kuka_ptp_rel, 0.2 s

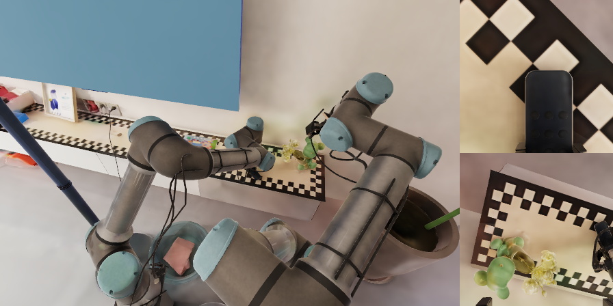R joints 45 -126 112 -95 -71 -42, 374 -366 405, 47 1 -88, -1 100 0, 87. L joints 39 -51 82 -121 -90 -78, 549 -154 22, 0 0 -100, -47 88 0, 37. Camera -232 -19 951, 70 -2 -72, -3 -100 0

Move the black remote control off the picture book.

R: GRIP(87.6)
L: PTP_REL {A1 0.01, A2 0.22, A3 0.00, A4 -0.22, A5 0.00, A6 0.01}
L: GRIP(0.0)
